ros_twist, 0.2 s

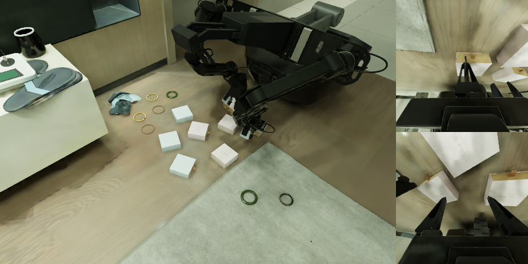R 35 19 81, -11 15 -98, -29 -95 -12, 91. L 83 148 56, -32 -6 -95, 20 -98 0, 0. Camera 862 617 948, -45 -52 -73, -76 65 0

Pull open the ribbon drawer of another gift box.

right_twist: {linear: {x: 0.054, y: -0.241, z: 0.009}, angular: {x: 0.22, y: 0.59, z: 0.49}}
right_gripper: {position: 0.101}
left_twist: {linear: {x: -0.089, y: -0.192, z: 0.057}, angular: {x: 0.02, y: -0.39, z: 0.40}}
left_gripper: {position: 0.000}
